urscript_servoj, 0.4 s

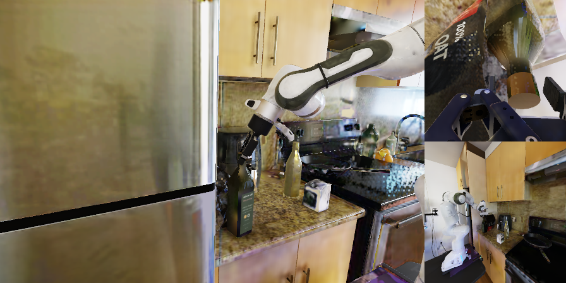R joints 54 -20 -26 -137 10 143 -43, 468 284 283, 22 38 -90, -87 49 0, 61. Camera -168 653 507, 90 -37 -22, -38 -93 1
servoj([0.9426, -0.3404, -0.4465, -2.3862, 0.1801, 2.4907, -0.7478])
rq_move(79)

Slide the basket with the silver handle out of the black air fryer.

servoj([0.8156, -0.4688, -0.3900, -2.3087, 0.0694, 2.2899, -0.5837])
rq_move(0)
